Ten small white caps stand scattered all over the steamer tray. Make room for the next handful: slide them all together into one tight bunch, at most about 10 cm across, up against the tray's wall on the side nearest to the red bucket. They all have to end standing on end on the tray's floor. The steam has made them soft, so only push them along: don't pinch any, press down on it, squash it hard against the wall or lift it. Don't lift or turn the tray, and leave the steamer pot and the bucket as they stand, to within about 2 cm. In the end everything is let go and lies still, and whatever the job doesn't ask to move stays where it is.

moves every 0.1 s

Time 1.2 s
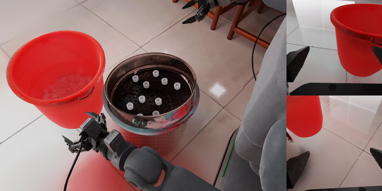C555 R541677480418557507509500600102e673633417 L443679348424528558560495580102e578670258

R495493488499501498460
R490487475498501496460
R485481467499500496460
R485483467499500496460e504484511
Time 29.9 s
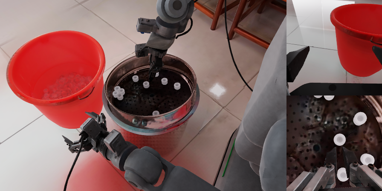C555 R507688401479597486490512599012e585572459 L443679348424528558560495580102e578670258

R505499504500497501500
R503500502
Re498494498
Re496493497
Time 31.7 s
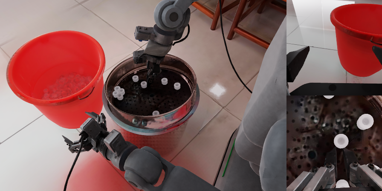C555 R504695399479597485488512598012e575566454 L443679348424528558560495580102e578670258

R488502503e482487488
R486501506
R486501506
R486502504
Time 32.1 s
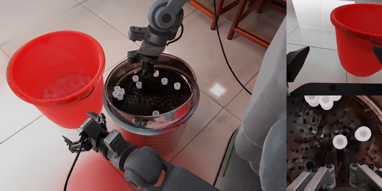C555 R499696400479597486488512599012e569563450 L443679348424528558560495580102e578670258

R487503503e484491488
R487502503e483488486
R486501506
R486501506502501501500
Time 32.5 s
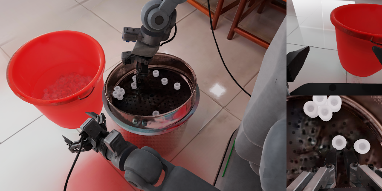C555 R494697400479597486488512599012e564561446 L443679348424528558560495580102e578670258

R487502504
R487502502e488494489
R486502503500501501500e487493488
R486501506501500502500
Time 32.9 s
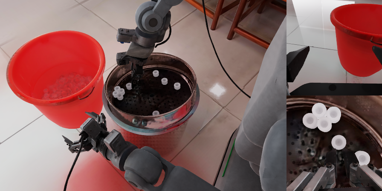C555 R489697400478596486488512599012e559560443 L443679348424528558560495580102e578670258

R486501506502500502500
R486502504502500502500
R487503503501500502500e490497490
R486502503502501503500e490496490
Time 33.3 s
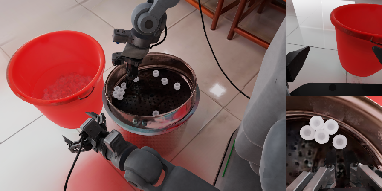C555 R484698401475596487488510599012e556560440 L443679348424528558560495580102e578670258

R487501505503501503500
R490501504502500503500
R492501503502500502500
R499500502502500501506
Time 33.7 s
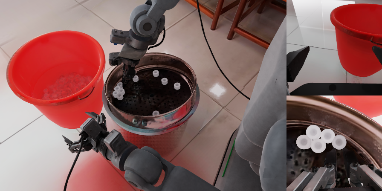C555 R480699402471595490488506599013e555559439 L443679348424528558560495580102e578670258

R504498502501500501506
R507484503500500500505
R506472507
R517477506500497499500
